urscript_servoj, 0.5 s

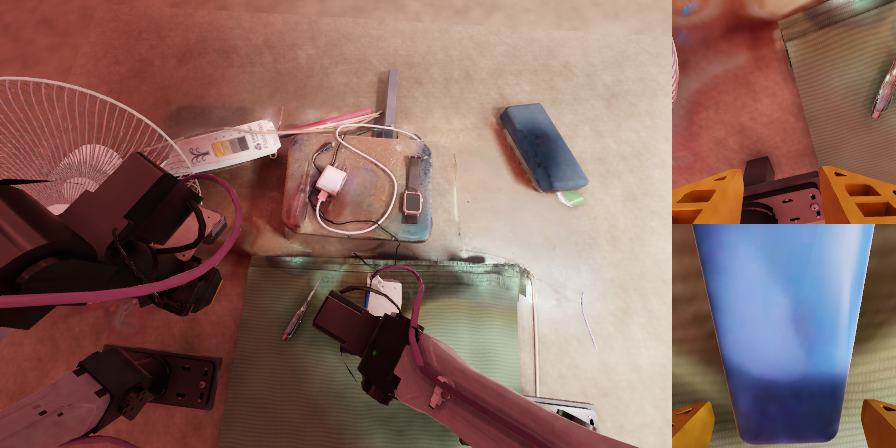R joints 67 105 49 -35 0 67, 105 -64 -38, -1 -2 -100, 0 -100 2, 72. L joints -29 71 56 -75 0 -14, 163 220 121, -1 0 -100, -26 -97 0, 36. Camera 153 1 544, 26 5 -96, 11 -99 -3
servoj([1.1670, 1.8248, 0.8469, -0.6143, 0.0048, 1.1687]) # right
rq_move(59) # right
servoj([-0.5016, 1.2437, 0.9853, -1.3159, 0.0021, -0.2364]) # left
rq_move(157) # left

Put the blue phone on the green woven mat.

servoj([1.1496, 1.5728, 0.8266, -0.6242, -0.0052, 1.1525]) # right
rq_move(57) # right
rq_move(155) # left
